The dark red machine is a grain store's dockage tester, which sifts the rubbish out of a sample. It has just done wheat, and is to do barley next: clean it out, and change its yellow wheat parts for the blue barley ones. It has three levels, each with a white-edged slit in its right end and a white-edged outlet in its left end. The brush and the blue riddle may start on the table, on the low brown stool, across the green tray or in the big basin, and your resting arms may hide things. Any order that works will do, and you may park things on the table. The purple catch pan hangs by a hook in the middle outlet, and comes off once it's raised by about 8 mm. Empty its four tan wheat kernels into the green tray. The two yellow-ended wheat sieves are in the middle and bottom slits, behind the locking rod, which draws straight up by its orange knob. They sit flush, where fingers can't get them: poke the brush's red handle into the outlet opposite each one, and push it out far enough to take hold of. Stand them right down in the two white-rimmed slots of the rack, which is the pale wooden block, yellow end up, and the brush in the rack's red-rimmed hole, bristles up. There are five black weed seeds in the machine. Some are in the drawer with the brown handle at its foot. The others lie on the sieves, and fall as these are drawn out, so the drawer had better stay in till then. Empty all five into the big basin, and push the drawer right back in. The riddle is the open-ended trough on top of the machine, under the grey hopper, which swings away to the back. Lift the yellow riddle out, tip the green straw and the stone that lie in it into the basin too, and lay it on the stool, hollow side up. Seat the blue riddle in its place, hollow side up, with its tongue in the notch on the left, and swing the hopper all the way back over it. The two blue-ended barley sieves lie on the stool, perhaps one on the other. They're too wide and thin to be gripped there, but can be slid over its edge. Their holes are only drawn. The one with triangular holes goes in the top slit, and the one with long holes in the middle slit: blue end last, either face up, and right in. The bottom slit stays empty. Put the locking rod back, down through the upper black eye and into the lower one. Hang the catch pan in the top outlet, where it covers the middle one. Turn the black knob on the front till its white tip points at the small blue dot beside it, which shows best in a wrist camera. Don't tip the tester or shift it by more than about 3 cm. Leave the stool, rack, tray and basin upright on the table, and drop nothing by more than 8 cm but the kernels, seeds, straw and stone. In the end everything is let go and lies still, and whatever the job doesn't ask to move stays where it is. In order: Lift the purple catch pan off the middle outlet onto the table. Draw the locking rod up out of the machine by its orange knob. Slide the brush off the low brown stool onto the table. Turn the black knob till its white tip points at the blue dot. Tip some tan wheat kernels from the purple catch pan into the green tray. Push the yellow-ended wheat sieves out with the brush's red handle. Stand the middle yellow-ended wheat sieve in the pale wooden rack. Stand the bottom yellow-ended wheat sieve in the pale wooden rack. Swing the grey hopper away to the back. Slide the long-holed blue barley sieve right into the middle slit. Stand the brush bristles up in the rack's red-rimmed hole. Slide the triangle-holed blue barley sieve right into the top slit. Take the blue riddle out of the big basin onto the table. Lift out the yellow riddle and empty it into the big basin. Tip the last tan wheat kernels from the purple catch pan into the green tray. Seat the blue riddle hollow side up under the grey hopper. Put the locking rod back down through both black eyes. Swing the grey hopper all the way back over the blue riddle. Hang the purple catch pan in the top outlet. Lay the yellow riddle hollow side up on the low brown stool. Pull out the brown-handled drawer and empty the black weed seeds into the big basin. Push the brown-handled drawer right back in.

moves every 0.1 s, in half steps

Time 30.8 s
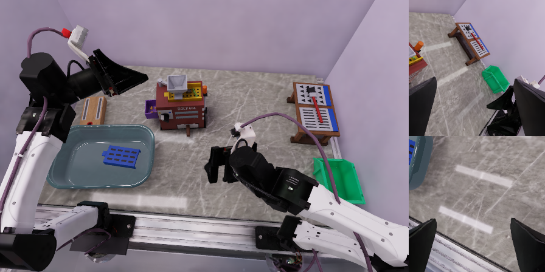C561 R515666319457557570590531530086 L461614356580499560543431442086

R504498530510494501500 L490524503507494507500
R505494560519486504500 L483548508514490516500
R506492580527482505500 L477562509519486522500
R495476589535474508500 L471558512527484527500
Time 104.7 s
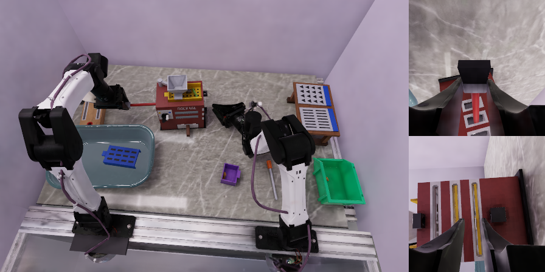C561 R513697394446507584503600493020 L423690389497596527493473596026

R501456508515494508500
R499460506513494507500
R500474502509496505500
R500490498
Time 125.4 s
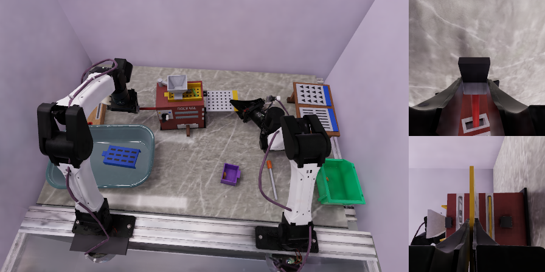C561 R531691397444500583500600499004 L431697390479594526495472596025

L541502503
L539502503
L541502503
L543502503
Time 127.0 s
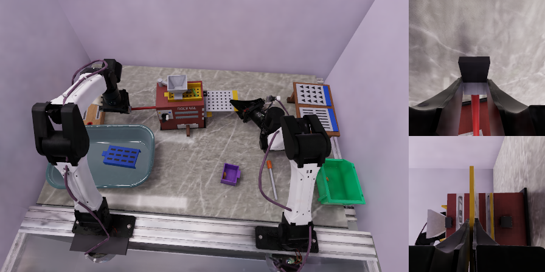C561 R531691397444500583500600499004 L420699390478595524491474596026

L464490488504506498490
L469490490504506498490
L474490489504506498490
L479488490504506498490
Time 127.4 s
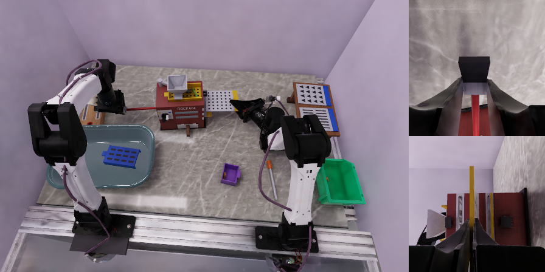C561 R531691397444500583500600499004 L416699390477595523492474596026

L477488491506506497490
L479488490506504497490
L485488492506504497490
L491486493505504495490
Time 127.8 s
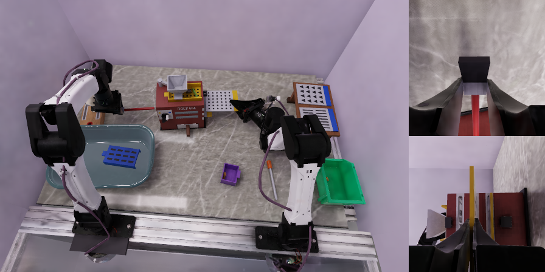C561 R531691397444500583500600499004 L414700389477595523492474596026

L495486493505504495490
L495486493505504495490
L495488493506504497490
L495488495504504498490
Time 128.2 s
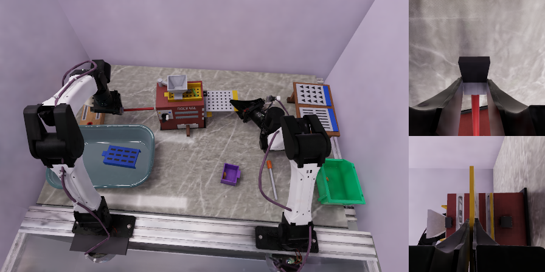C561 R531691397444500583500600499004 L413699388478594524492473596026

L498492498
hold
hold
L500504500
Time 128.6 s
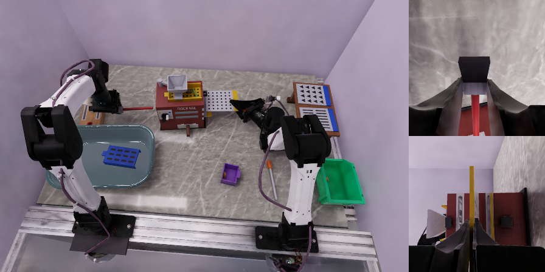C561 R531691397444500583500600499004 L413697389479594526494472596026

L500504500
L498504498
L498504498
L498504498
L498504498
L500504498
hold
L506472467
L512440434498504500490
L523410403498508502490
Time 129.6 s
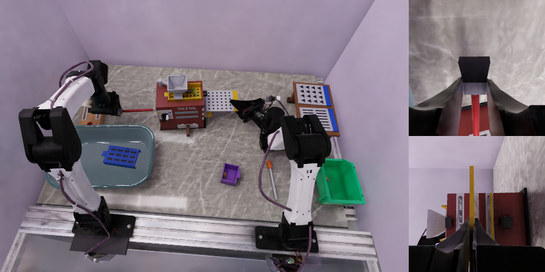C561 R531691397444500583500600499004 L413695384479595525494473596026

L531388388498512502490
L543410392496522502490
L556450395489528505490
L563484402483534506490
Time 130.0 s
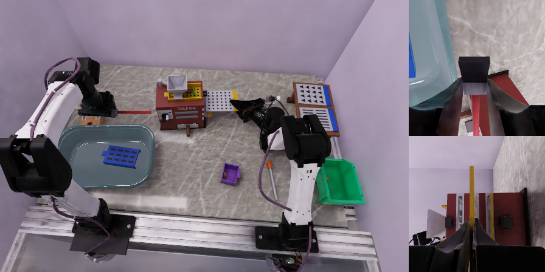C561 R531691397444500583500600499004 L418679371480593531501469595026

L570504409479538507490
L570506415483540508490
L562506428487536508490
L562508430487538508490
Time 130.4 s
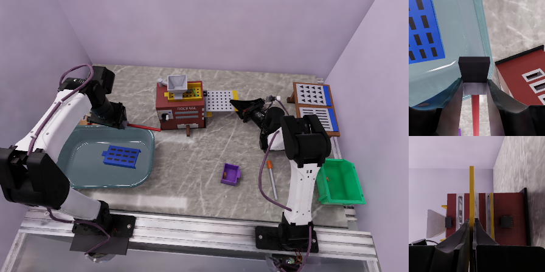C561 R531691397444500583500600499004 L429680360484595528520476595026

L563508434487538510490
L553510441489534509490
L559510437489538509490
L557510435489538511490
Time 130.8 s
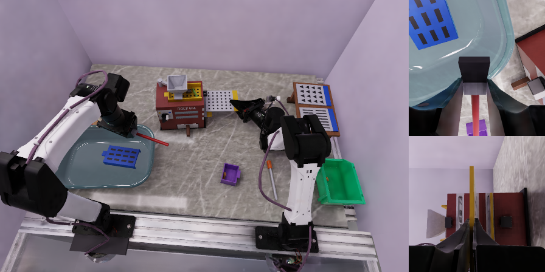C561 R531691397444500583500600499004 L438681352487596527537480591026

L549506440491534511490
L553508437491536511490
L553510435489536511490
L545510440491534511490
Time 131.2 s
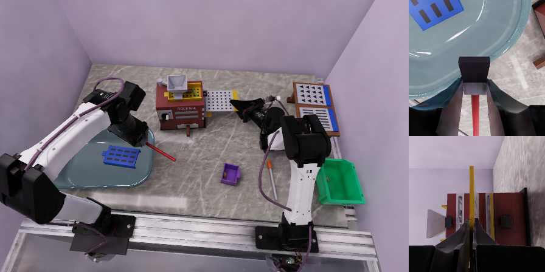C561 R531691397444500583500600499004 L448682344490596526553483583026

L551510437489536511490
L551510435490536513490
L545508442492532513490
L549512438492536513490
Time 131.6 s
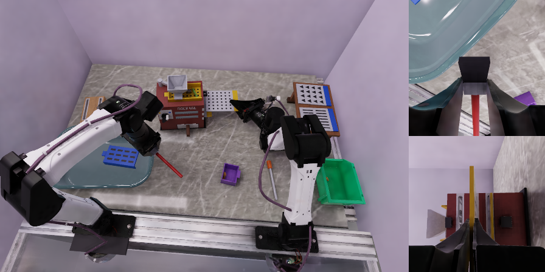C561 R531691397444500583500600499004 L458683336493597525568486572026

L549514440492536513490
L544516446492532513490
L552526449490532515490
L557536459490532515490
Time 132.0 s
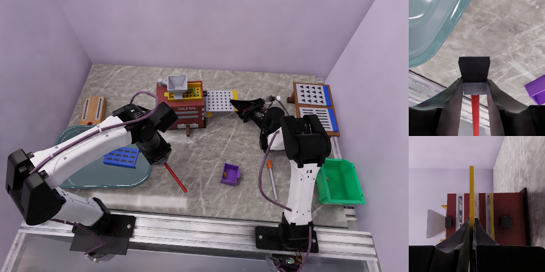C561 R531691397444500583500600499004 L466685328495597523579490560026

L564538462490532515490
L570544479495526511490
L575546501498520504490
L579552517500516502490
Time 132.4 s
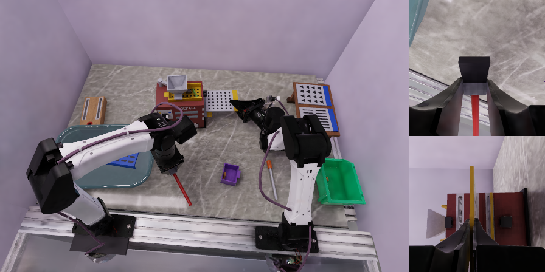C561 R531691397444500583500600499004 L474693324491598518587499549026

L563538519502512500490
L565540522504510498490
L563542525503508496490
L566548526504508498490
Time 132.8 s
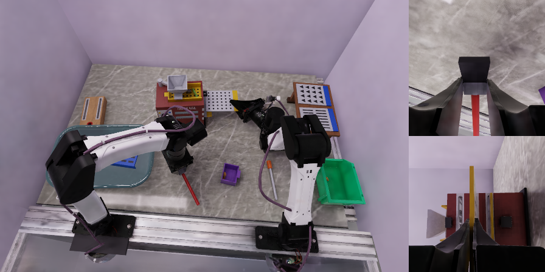C561 R531691397444500583500600499004 L481700327491598518588499547026

L559544523502506498490
L548540516504506498490
L538532512504506498490
L531530508504506498490
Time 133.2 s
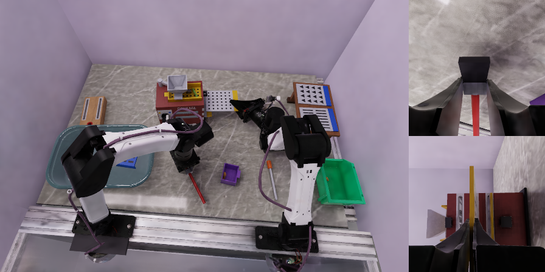C561 R531691397444500583500600499004 L486707330492598519589498546026

L525534503
L518532500
L513530494
L507532491
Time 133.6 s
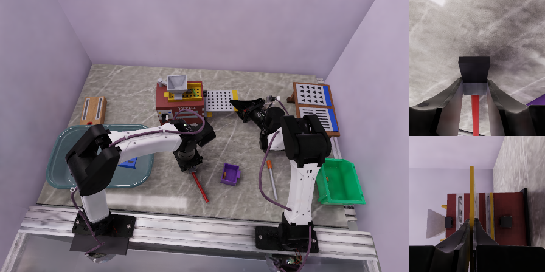C561 R531691397444500583500600499004 L488709331495598521589495546026

L503536488497504506490
L501538488497504506490
L501536488497504506490
L501530488497504506490
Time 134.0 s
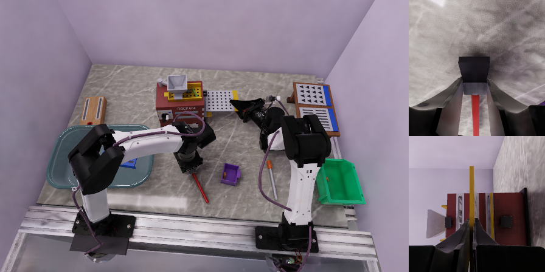C561 R531691397444500583500600499004 L489712331494598521589495546026

L501522488497504506490
L501520488497504506490
L498518486497504506490
L498518486497504506490
L498518486497504506490
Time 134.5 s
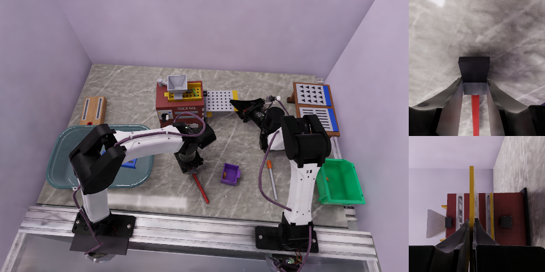C561 R531691397444500583500600499004 L489713331494598521589496545026

L499516488497504506490
L497512490
L498504496
hold
